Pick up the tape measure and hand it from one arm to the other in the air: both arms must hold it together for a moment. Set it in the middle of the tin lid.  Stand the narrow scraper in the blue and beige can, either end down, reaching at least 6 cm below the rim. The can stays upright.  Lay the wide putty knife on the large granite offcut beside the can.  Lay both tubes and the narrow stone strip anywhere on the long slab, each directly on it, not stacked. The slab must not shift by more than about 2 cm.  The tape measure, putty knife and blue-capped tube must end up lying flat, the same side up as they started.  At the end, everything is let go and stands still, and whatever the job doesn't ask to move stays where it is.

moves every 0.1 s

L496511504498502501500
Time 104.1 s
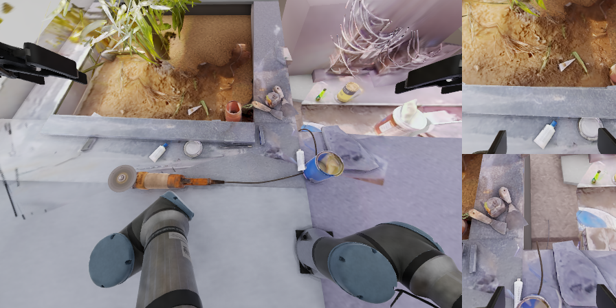C568 R596564313503588547600498496088 L412560319499588548600502500088

L488542514493508502500
L481588526485518505500
L481640534477528507500
L486624528480525506500
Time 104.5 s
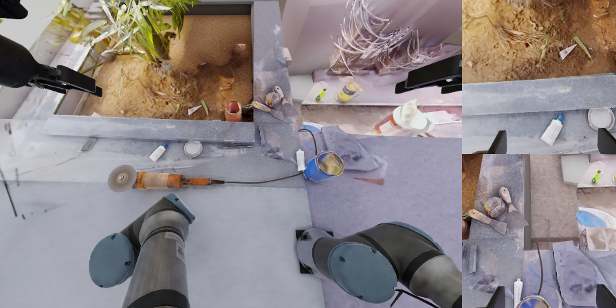C568 R596564313503588547600498496088 L408578324501592539599505487088

L496655522476532508500
L501618512482524506500
L511642501478531507500
L512608497483523505500
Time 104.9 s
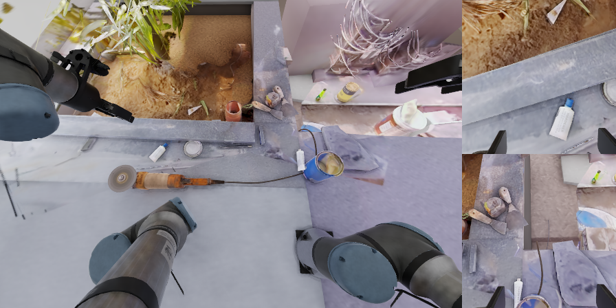C568 R596564313503588547600498496088 L407610329503598522593506464088

L520624485480528506500
L524623476480529506500
L520597478484524504500
L518578478487520503500
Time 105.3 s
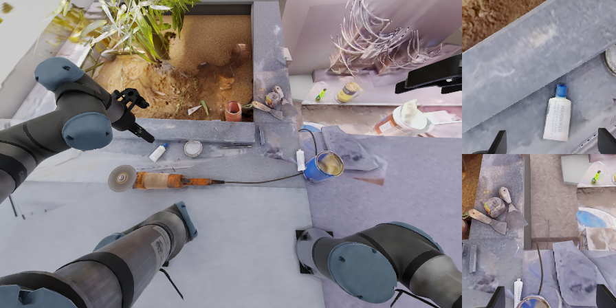C568 R596564313503588547600498496088 L412638325501600506583502444088

L512549484491513502500
L508529490495508501500
L505515494497504501500
L503508497
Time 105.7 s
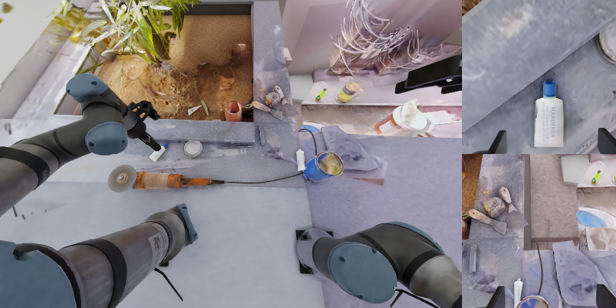C568 R596564313503588547600498496088 L414647322500600500578500437088

L501504498
L501502499
hold
hold
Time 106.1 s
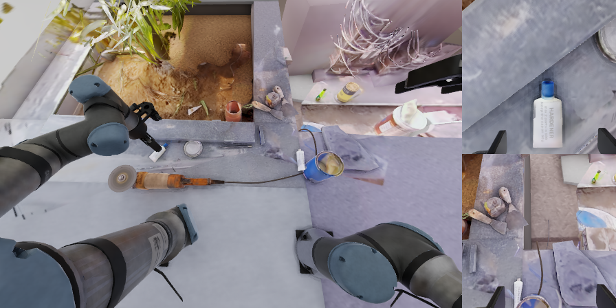C568 R596564313503588547600498496088 L415648321500600500577500436088

hold
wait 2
L500505500500500500470
L500511500500500500470
L500516500500500500470
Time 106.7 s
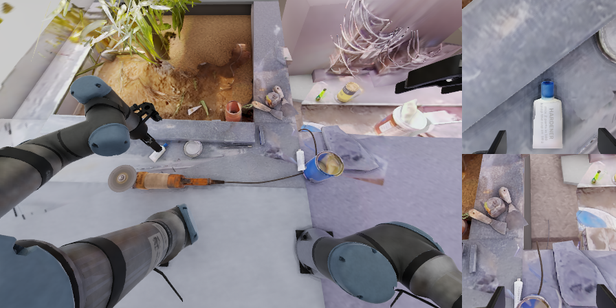C568 R596564313503588547600498496088 L415649322500600500577500436080

L500520500
L500522500500500500484
L500522500
L500523500
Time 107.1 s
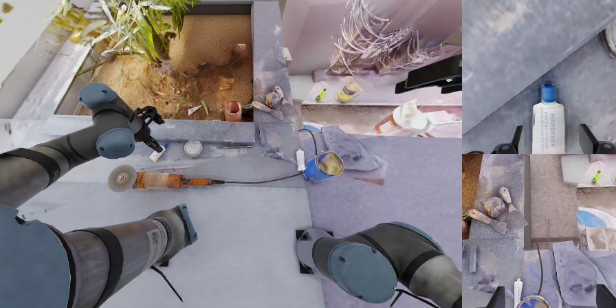C568 R596564313503588547600498496088 L415654322500600500577500436057

L500523500
L500523500
L500523500
L500521500
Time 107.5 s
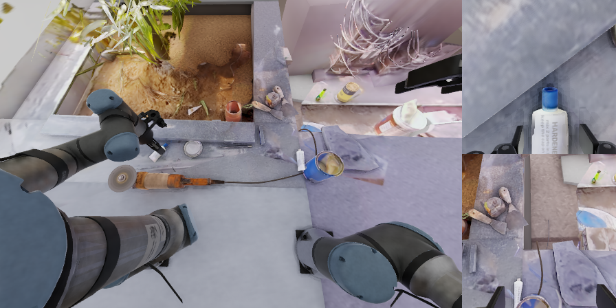C568 R596564313503588547600498496088 L415659322500600500577500436057

L500519500
L500513500500500500460
L500508500500500500460
L500505500500500500460
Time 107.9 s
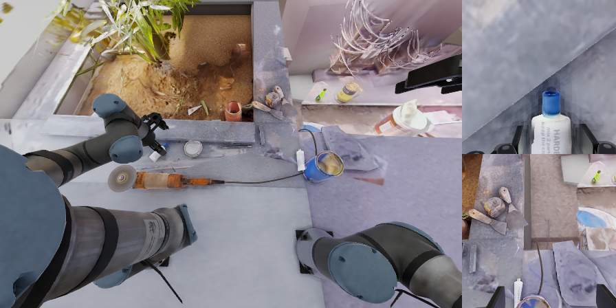C568 R596564313503588547600498496088 L415663322500600500577500436050

L500502500
L500501500500500500460
L500501500500500500461
L500501499500500500461
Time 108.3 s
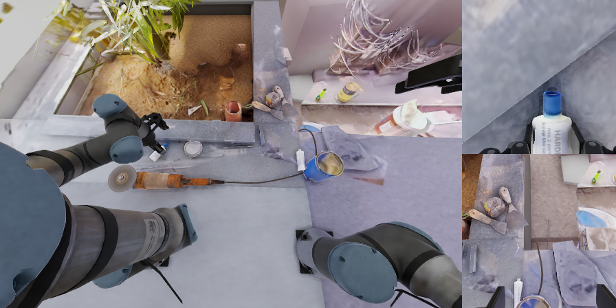C568 R596564313503588547600498496088 L414663322500600500577500436039

L500501499500500500461
hold
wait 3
L501496499
L501490499
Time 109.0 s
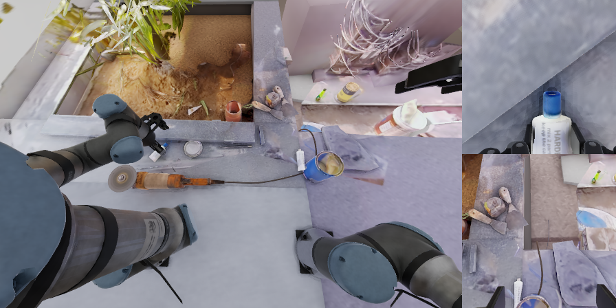C568 R596564313503588547600498496088 L414663322499600500577501436039

L501485499
L500480500
L499478501
L499477501
